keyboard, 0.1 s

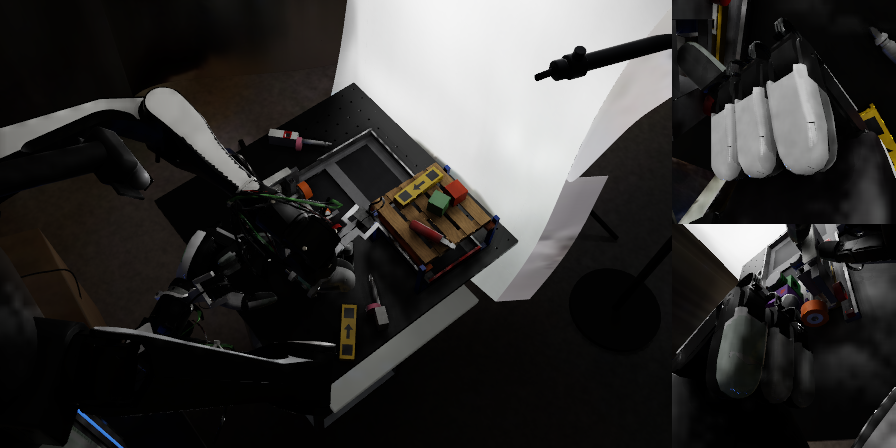R -120 1065 542, 82 55 18, 11 17 -98, 87, tips 32 127 72, 34 14 80, 23 74 6, 39 72 -7, 54 70 -20. L -41 1063 618, -55 35 76, 22 94 -27, 18, tips 36 -96 73, 35 -51 75, 19 -74 13, 34 -73 -1, 48 -73 -14. Camera 1142, 0 86 51, 100 0 0

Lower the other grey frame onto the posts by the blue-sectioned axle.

R> z6 L> a1 f3 x18
